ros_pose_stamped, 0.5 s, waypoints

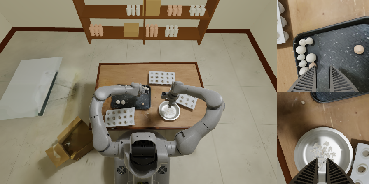R 439 -262 122, -1 -1 -100, 97 -26 0, 18. L 605 10 84, 37 -9 -93, -90 21 -38, 31. Camera -145 17 1382, 51 1 -86, -1 -100 -1
right_pose: {position: {x: 0.4392, y: -0.2624, z: 0.1219}, orientation: {x: 0.793, y: 0.609, z: -0.004, w: 0.001}}
right_gripper: {position: 0.0185}
left_pose: {position: {x: 0.6049, y: 0.0099, z: 0.0839}, orientation: {x: -0.611, y: 0.768, z: -0.150, w: 0.118}}
left_gripper: {position: 0.0311}

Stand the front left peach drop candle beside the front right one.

right_pose: {position: {x: 0.4398, y: -0.2621, z: 0.1211}, orientation: {x: 0.792, y: 0.610, z: -0.003, w: 0.000}}
right_gripper: {position: 0.0204}
left_pose: {position: {x: 0.6417, y: 0.0163, z: 0.0808}, orientation: {x: -0.611, y: 0.768, z: -0.149, w: 0.118}}
left_gripper: {position: 0.0315}
